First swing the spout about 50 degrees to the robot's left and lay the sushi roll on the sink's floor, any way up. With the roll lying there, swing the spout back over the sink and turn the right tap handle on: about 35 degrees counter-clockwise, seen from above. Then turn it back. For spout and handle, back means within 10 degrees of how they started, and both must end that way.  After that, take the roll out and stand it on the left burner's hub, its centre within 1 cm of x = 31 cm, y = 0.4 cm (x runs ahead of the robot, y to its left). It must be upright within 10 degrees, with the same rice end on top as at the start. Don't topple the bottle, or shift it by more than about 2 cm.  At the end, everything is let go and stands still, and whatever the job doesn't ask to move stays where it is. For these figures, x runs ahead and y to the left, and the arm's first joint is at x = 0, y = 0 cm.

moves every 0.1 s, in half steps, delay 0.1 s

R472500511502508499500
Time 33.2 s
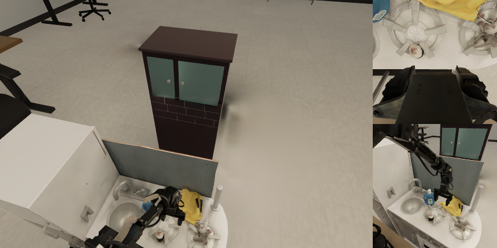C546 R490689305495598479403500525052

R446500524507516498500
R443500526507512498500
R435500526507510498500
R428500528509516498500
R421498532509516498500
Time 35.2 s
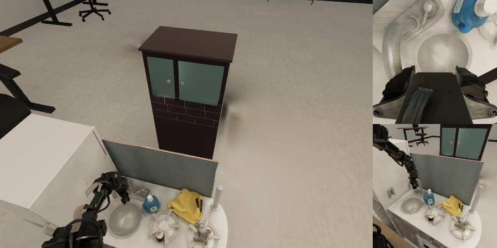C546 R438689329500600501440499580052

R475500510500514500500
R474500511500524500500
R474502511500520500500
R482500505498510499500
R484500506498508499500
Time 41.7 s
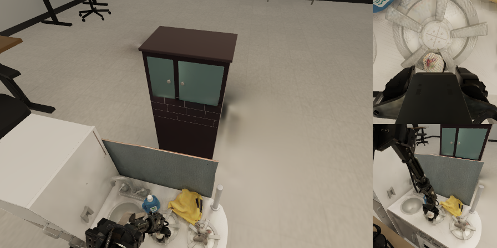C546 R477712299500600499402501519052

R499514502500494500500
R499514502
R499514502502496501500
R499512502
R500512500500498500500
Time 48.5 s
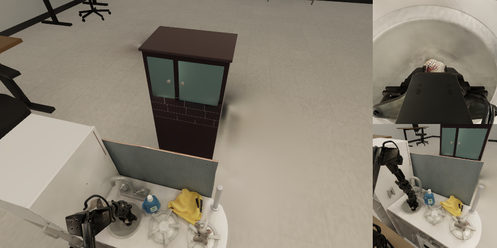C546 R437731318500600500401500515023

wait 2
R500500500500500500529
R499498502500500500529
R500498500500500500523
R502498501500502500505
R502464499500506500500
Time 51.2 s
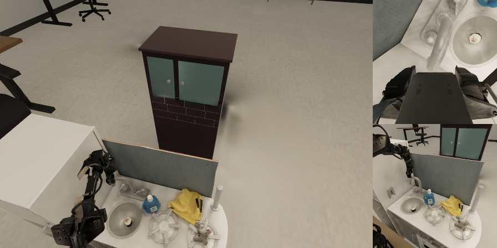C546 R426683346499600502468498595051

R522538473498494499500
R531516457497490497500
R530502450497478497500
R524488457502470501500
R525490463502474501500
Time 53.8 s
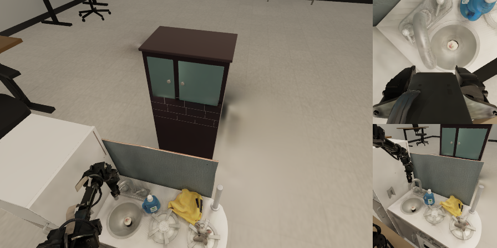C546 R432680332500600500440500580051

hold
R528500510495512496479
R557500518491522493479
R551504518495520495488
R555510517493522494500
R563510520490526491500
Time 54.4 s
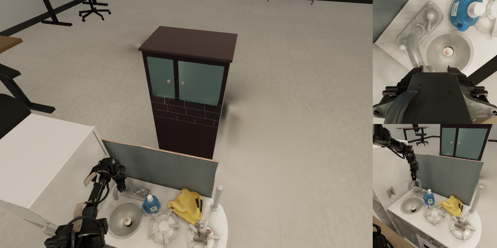C546 R441678334503600496451505587030

R555510519493522494500
R549530520491526493500
R544550522488532490500
R527570522488530490500
R516580519488528492500
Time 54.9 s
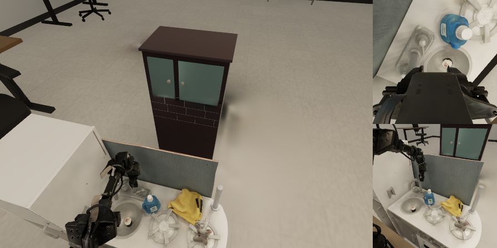C546 R452685340507599488475513596030

R508566510490520493500
R504566507493508496500
R503564505
R501562504
R501554504
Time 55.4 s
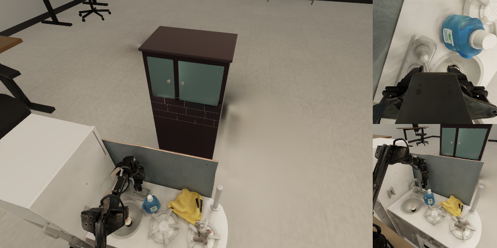C546 R453700342508598481484520597030

R501534504
R501528504
R500528506
R501528504
R501526502
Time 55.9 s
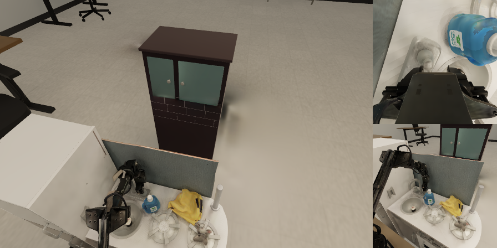C546 R453706342508598481484520597030

R501524504
R501524504
R501524504
R501522502
R500516500
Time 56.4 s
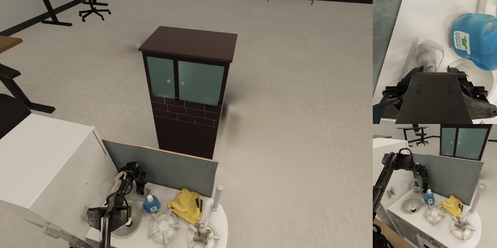C546 R453710342508598480484521596030

R501510502
R501508502
R499508502
R499508502
R501508502
R501506502
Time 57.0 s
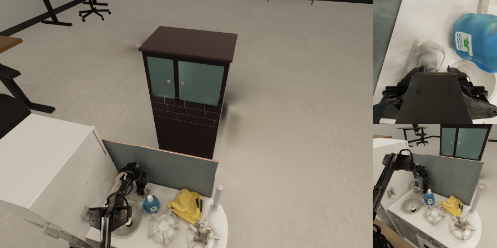C546 R453711342508598481484520597030

hold
hold
hold
R500500500502502499470
R501500498501502498470
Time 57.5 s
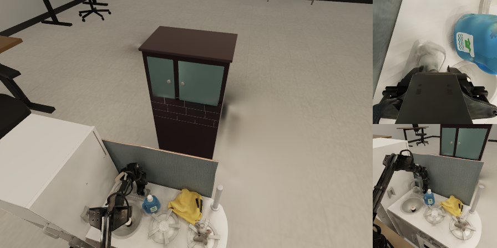C546 R453711344508598484485517597018

R499498496498500499482
R499498498498498499482
R499498498498498499482
R501498498497476503490
R501498498495452509490
R501500498495444511490
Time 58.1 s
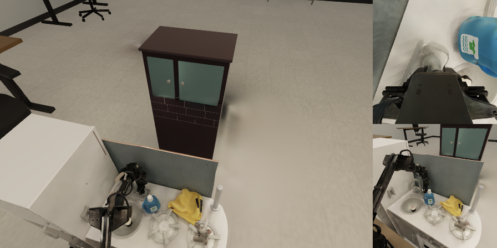C546 R453711344508598483469518593019

R499502498495446511490
R498500499495446511490
R500500500495446511490
R500500500498470508490
R498500499499494502490
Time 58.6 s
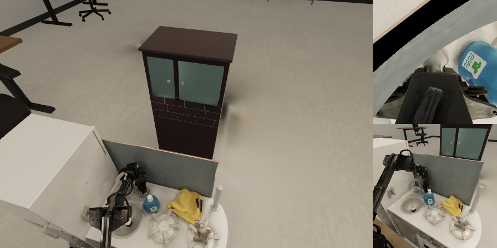C546 R453711343508598483431518570018

hold
hold
R499500502503522497490
R499500502504546493490
R498500501505554491490
R498502499505554491490
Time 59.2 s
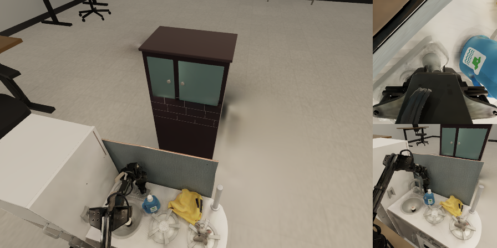C546 R453711344508598483451519585018

R499502498505556491490
R501500498505556491490
R500500500504530495490
R498502499501506498490
hold
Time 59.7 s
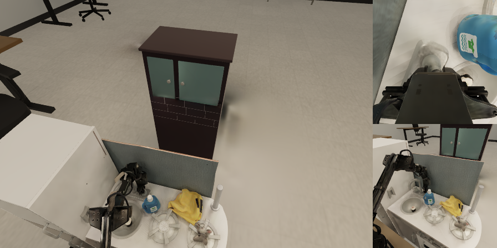C546 R453711344508598483484518597018

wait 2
R500500500500502500522
R500500500500502500522
R500500500500500500518
R499498498
R497466497502506501500
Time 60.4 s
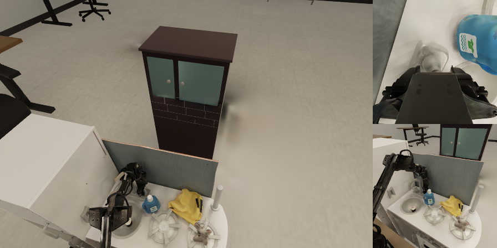C546 R453711344509598483484518597039

R495436496504510501500
R494418498510520503500
R494414500515532504500
R490436483515536504500
R483454470517534507500
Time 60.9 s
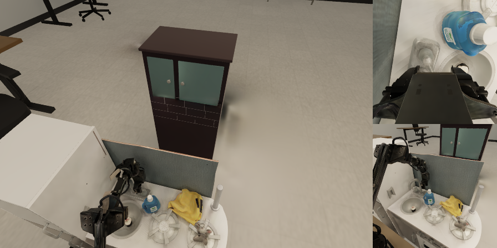C546 R453696341507599488505512599039

R475476454517534507500
R466492443517534505500
R464510444513526504500
R452524447509514505500
R457522459505508504500
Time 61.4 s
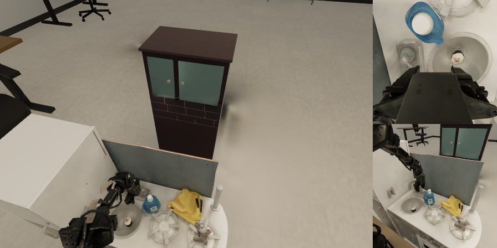C546 R448697327502600499532501595039

R462532467
R460546470
R458556465
R469538477
R478546483
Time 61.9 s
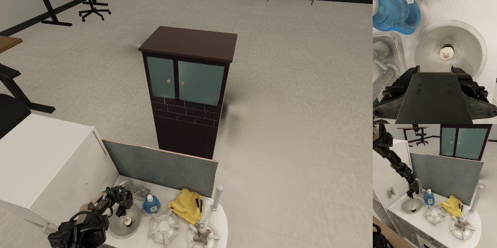C546 R441706320502600500532499595039

R480556488
R482560483
R482550483
R486530490
R489526495
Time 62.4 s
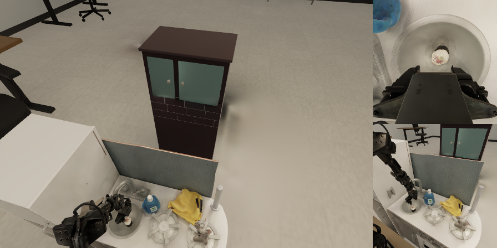C546 R438717318502600501532499595039

R490526497
R491526495
R490522499
R489518501
R490518499
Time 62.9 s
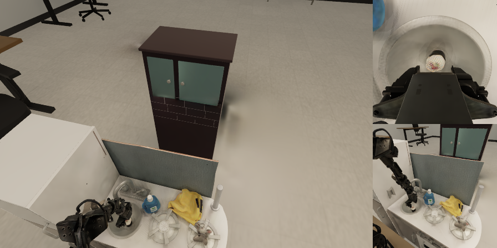C546 R438722316502600499532500595039

R489516503
R491516504
R490510506
R491504504
R490500506
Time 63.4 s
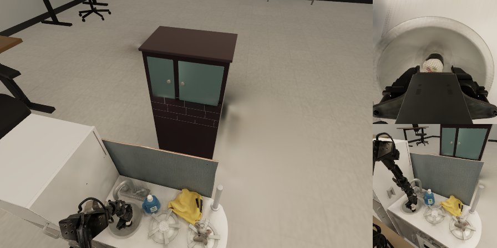C546 R438725316502600498532501595039

R490500508
R492500506
R490500506
R493500502
R497500503
hold
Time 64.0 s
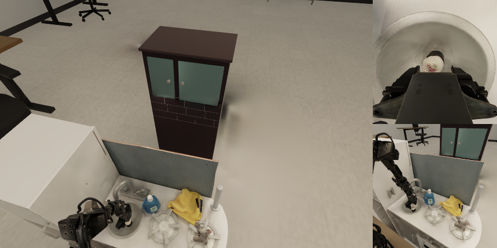C546 R437725316501600500533500595039

hold
hold
hold
R499506502500500500512
R500512500500498500512
R501516498500498500506
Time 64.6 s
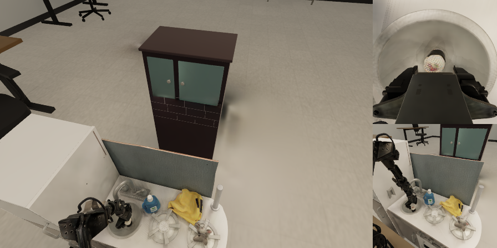C546 R437726317501600500533500594050

R501516498
R501516498
R500514500
R500510500
R500510500
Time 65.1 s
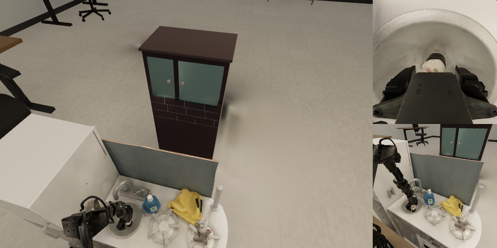C546 R437730316501600500533500594051

R500514500
R501516498
R500516500
R500514500
R501508498
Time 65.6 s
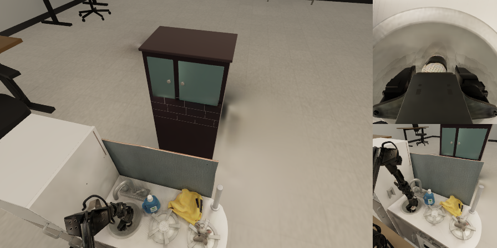C546 R437733317501600500533500594051

hold
hold
hold
R500498500499498502460
R500500500499498502460
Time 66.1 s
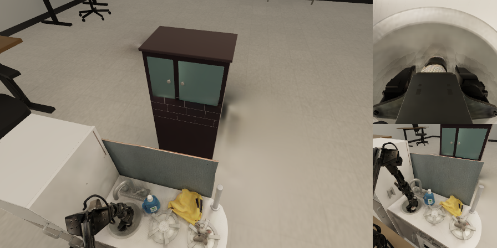C546 R437733316500600499534500594037

R502500501500498500463
R502500501500498500477
R502500501500498500477
R502500501500500500477
R502472501
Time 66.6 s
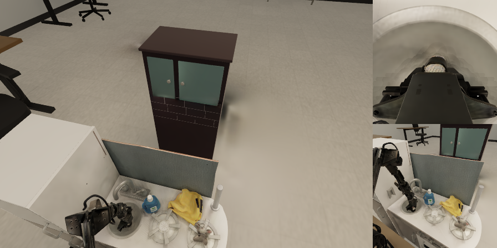C546 R437733316500600499533501594023

R500446500
R499436502
R501438498
R501464496
R504486495
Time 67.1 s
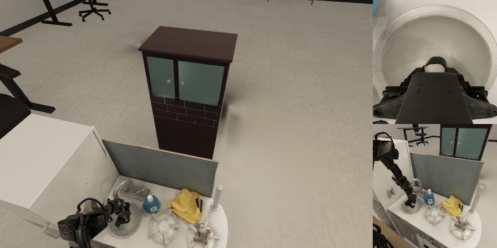C546 R436722318499600502533498594023

R504496493
R502498492
R502496492
R502496492
R502498494
hold
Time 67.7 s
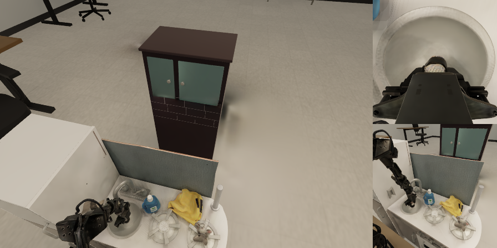C546 R436722317500600501533500594023

hold
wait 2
R511466499
R521434498
R548420499
R577426499
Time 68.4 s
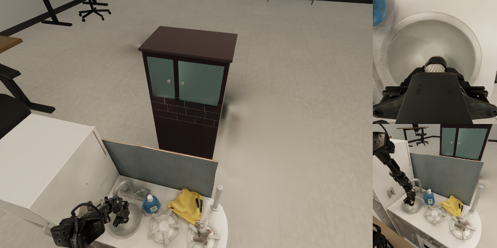C546 R439712316500600500531500595023

R591456494
R587482493
R582496488
R554498494
R552500498
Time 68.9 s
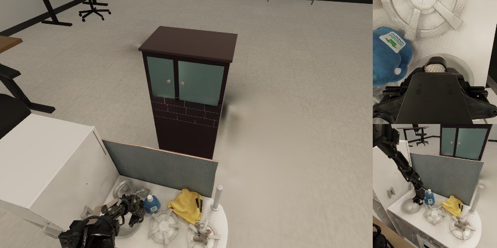C546 R458706313499600499533501594023

R564500493
R579500491
R555500495
R551510495
R553518496
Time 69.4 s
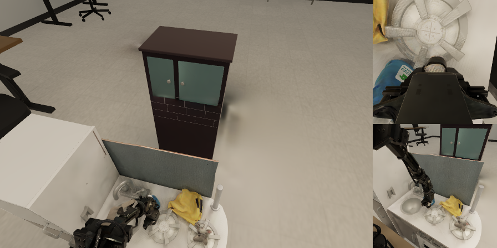C546 R470706312499600499531501595023

R555522495
R549520495
R530514498
R518518503
R510522507
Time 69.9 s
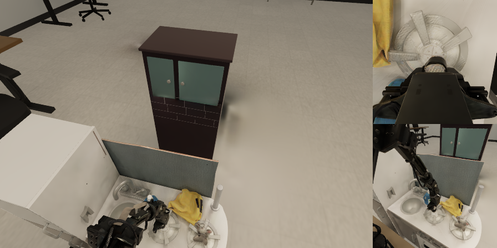C546 R478710309499600498533502594023

R507526504
R509522507
R509520507
R509518507
R509518507
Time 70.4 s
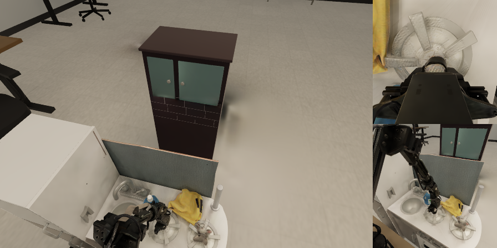C546 R479714309499600498532502595023

R507518504
R507512506
R506506508
R506504508
R507502506
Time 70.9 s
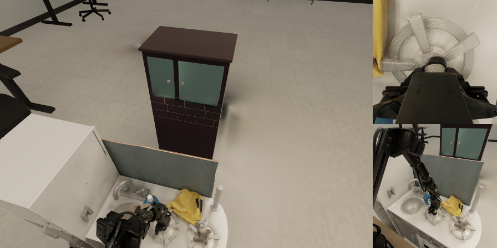C546 R479716309499600498532502595023

R507502506
R505504504
R503502503
hold
hold
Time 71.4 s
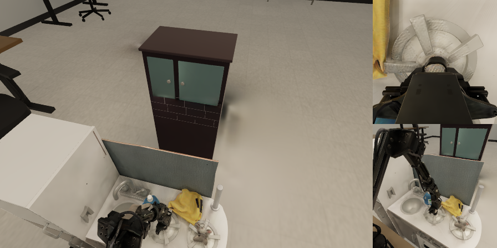C546 R479716310500600499532501595023

hold
R502500501500500500529
R502500501500500500529
R500498500500498500523
hold
R500474500
R500452500
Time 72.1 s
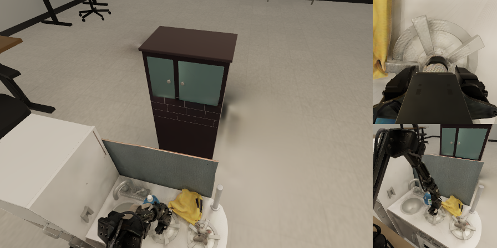C546 R480716310500600499532501595051

R499430498
R500416500
R499428498
R499446496
R500472494
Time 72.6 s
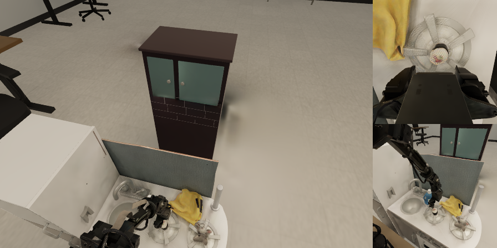C546 R480700312499600501531499595051

R500488494
R498496493
R498498493
R498498491
R498498493
R499498496
hold
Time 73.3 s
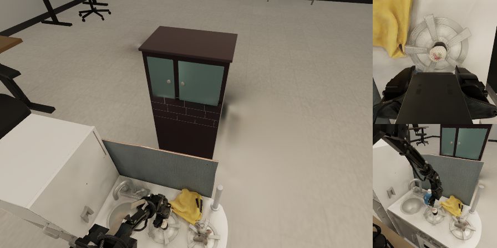C546 R480698311499600501531500595051

hold
hold
hold
hold
hold
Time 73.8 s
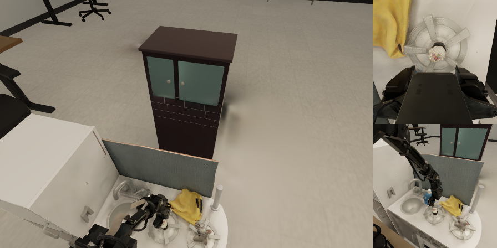C546 R480698311499600500531500595051

hold
hold
hold
hold
hold
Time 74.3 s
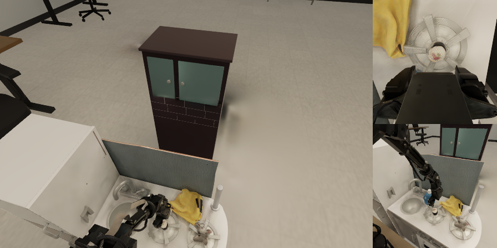C546 R480698311499600500531500595051

hold
hold
hold
hold
